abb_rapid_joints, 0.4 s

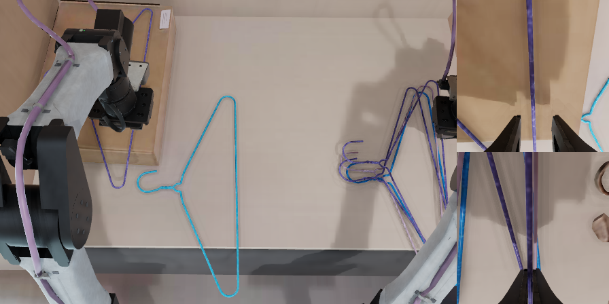R joints -28 133 102 -60 1 -22, 388 -419 48, -1 -1 -100, -11 -99 1, 3. L joints -1 112 84 -60 0 4, 372 200 108, 3 0 -100, -9 -100 0, 23. Camera 18 15 836, 38 0 -93, 1 -100 0
T_ROB_R: MoveAbsJ [-28.1,132.8,102.5,-59.7,1.0,-21.8], vmax, fine, tool0;
T_ROB_R: g_MoveTo 3.2;
T_ROB_L: MoveAbsJ [-1.5,112.2,83.8,-59.7,0.3,3.7], vmax, fine, tool0;
T_ROB_L: g_MoveTo 23.0;

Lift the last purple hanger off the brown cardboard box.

T_ROB_R: MoveAbsJ [-28.6,133.9,100.2,-57.1,0.1,-22.3], vmax, fine, tool0;
T_ROB_R: g_MoveTo 0.0;
T_ROB_L: MoveAbsJ [-1.0,114.6,82.6,-59.1,0.3,3.5], vmax, fine, tool0;
T_ROB_L: g_MoveTo 24.2;
